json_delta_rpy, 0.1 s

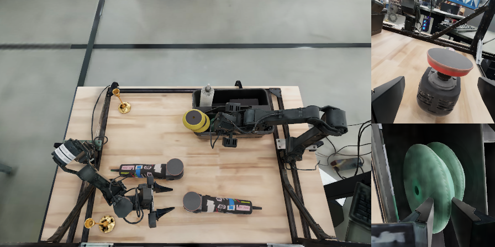R 125 -167 112, 46 21 -86, 89 -10 45, 15. L -201 71 119, 12 -99 -12, -96 -15 24, 69. Camera -304 6 1040, 42 1 -91, 0 -100 -1

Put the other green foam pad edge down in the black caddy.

{"right": {"position": {"x": -0.4, "y": 0.4, "z": -0.2}, "rotation": {"roll": 0.2, "pitch": -0.1, "yaw": 0.0}, "grip": 0.00}, "left": {"position": {"x": 1.7, "y": 1.0, "z": 2.0}, "rotation": {"roll": -0.1, "pitch": 0.5, "yaw": 0.1}, "grip": 0.84}}
